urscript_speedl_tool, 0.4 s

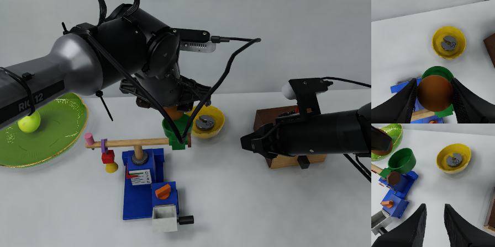R 108 418 359, -60 64 48, 78 35 51, 22. L -34 373 409, 9 87 48, 98 0 -18, 41. Camera 540, -2 72 69, 100 3 0

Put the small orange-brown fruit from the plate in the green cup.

speedl(in_tool([0.000, 0.000, 0.000, 0.00, 0.00, 0.00]), a=5) # right
rq_move(194) # right
speedl(in_tool([-0.003, 0.009, 0.005, 0.00, -0.01, 0.00]), a=5) # left
rq_move(162) # left
